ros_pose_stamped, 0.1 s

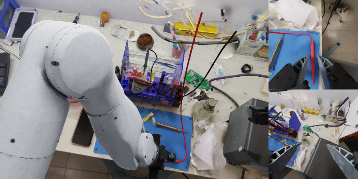R 352 -305 264, 54 13 -83, 25 -97 1, 82. L 191 -87 15, 4 -43 -90, -100 -8 0, 26. Camera 121 2 790, 38 7 -92, 18 -98 0
right_pose: {position: {x: 0.3525, y: -0.3053, z: 0.2640}, orientation: {x: -0.949, y: -0.123, z: -0.289, w: 0.032}}
right_gripper: {position: 0.0822}
left_pose: {position: {x: 0.1914, y: -0.0865, z: 0.0146}, orientation: {x: 0.717, y: -0.660, z: 0.164, w: 0.150}}
left_gripper: {position: 0.0258}

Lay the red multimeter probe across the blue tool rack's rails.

left_gripper: {position: 0.0239}
